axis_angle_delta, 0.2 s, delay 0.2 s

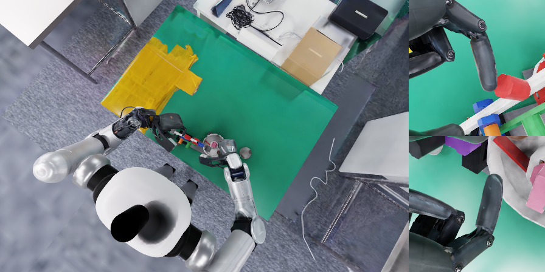R 390 -106 86, -3 -5 -100, 79 62 -5, 25, tips 74 130 60, 54 128 142, 33 96 74, 11 104 76, -12 113 68. L 317 99 212, -23 -46 -86, -75 65 -14, 31, tips 48 -126 90, 4 -136 149, -10 -96 73, -31 -98 75, -50 -97 68. Camera 291 -68 1117, 11 7 -99, 59 -80 1

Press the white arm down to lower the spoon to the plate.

right position: 0.3 -1.9 1.4; rotation: 0.81 0.15 -0.57 7.8; gripper: 4.0; thumb: 0.2 -0.1 0.2; index: 0.0 0.2 0.1
left position: 0.0 0.0 0.0; gripper: 3.0; thumb: 0.0 0.0 0.0; index: 0.0 0.0 0.0; middle: 0.0 0.0 0.0
